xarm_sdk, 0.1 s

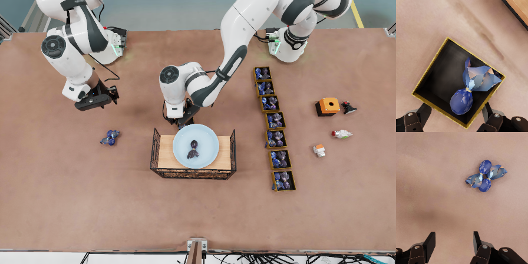R 396 -386 152, 0 0 -100, 32 -95 0, 57. L 405 -74 16, 2 1 -100, 71 -70 0, 75. Camera 825 29 934, -35 -2 -94, 0 100 -2
right.set_servo_cartesian([395.9, -385.8, 151.7, -179.8, 0.0, 18.8])
right.set_gripper_position(544)
left.set_servo_cartesian([405.3, -73.9, 16.1, 179.8, -1.1, 45.2])
left.set_gripper_position(719)

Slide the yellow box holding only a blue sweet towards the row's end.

right.set_gripper_position(542)
left.set_servo_cartesian([391.7, -17.0, 24.0, 180.0, 0.0, 44.3])
left.set_gripper_position(716)
